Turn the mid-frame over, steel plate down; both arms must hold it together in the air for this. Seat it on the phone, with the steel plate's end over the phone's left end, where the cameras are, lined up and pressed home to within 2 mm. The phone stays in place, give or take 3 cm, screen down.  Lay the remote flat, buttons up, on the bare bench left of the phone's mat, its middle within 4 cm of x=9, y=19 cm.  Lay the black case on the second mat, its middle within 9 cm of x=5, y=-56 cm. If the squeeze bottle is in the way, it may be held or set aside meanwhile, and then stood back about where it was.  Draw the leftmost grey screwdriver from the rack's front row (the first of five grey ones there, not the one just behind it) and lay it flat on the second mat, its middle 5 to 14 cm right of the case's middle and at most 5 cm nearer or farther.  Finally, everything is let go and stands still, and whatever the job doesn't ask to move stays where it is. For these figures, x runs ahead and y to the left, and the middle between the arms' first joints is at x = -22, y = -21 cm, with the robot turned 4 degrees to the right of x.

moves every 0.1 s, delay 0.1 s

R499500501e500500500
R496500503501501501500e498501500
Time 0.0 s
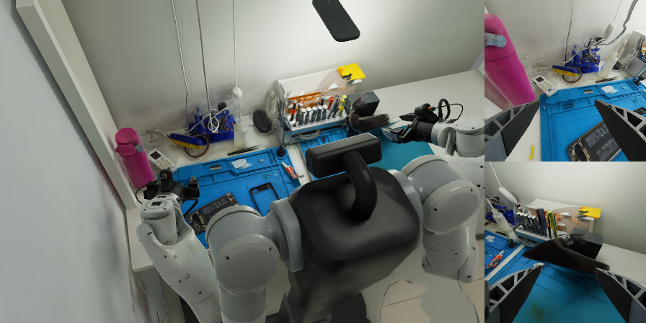C557 R620746445451557566580501560080e628735333 L454748398503558581600495500080e499736288

R491499506503501501500e496502499
R486498509504502502500e495502498
R483497511504503503500e493503498
R480497512505503504500e492504498
R476495514506504505500e490504498
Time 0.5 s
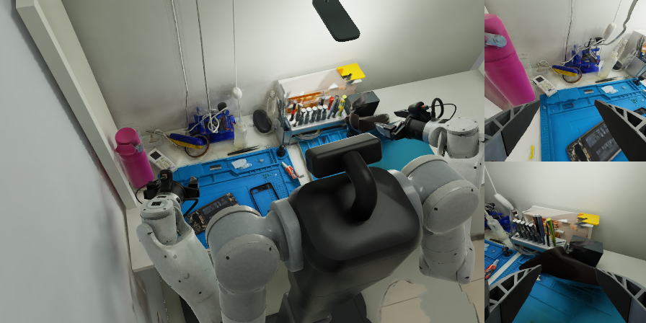C557 R615745450452552571583499556080e625735332 L454748398503558581600495500080e499736288

R473493515506505506500e489504497
R471491515506506507500e487505497
R471491514505507508500e486505497
R470490512505508510500e485505496
R470489510504509511500e484504495
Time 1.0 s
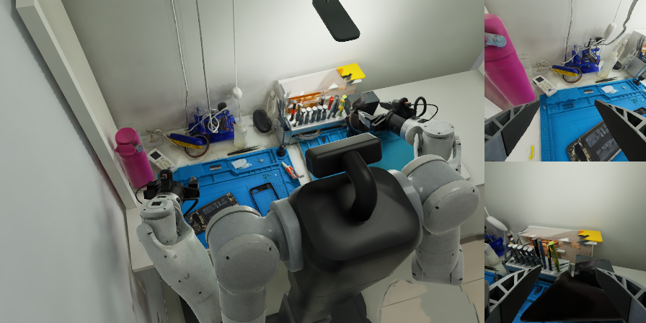C557 R602741458457538582589504546080e620738331 L454748398503558581600495500080e499736288

R470490508503509511500e484504496
R471491506502509511500e484504496
R472491504500509512500e483504496
R473492502499510513500e483503497
R474493500498510512500e483503496
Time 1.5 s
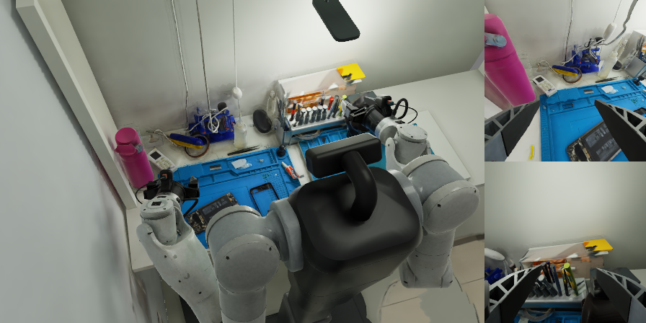C557 R589737462466528590593521529080e612739329 L454748398503558581600495500080e499736288

R474495497496509512500e483502496
R475496495495508512500e484502497
R476498493495507511500e484501496
R478500491494507510500e485501496
R480500490494506510500e486501496
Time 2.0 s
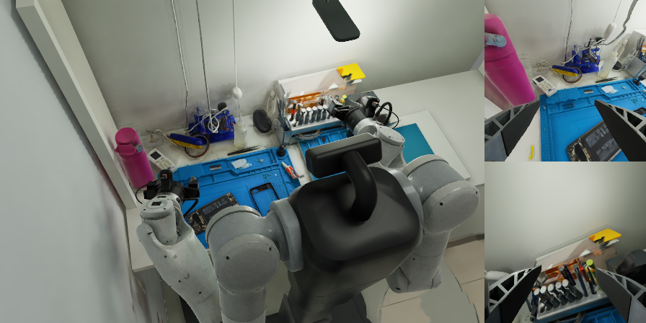C557 R577736460476530592591541511080e604740327 L454748398503558581600495500080e499736288

R481500490494505509500e488500497
R483501490494504507500e489500498
R485501491495503506500e491500498
R488500492495502505500e492500499
R491500494496501504500e494500499
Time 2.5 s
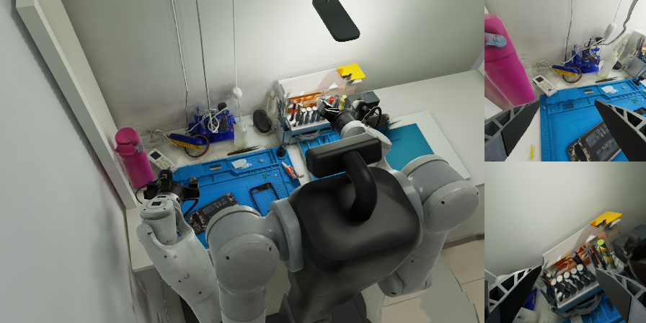C557 R569737455479537591585552498080e599740326 L454748398503558581600495500080e499736288

R493499497e496500500
R497500499e499500499
R499499499
hold
hold
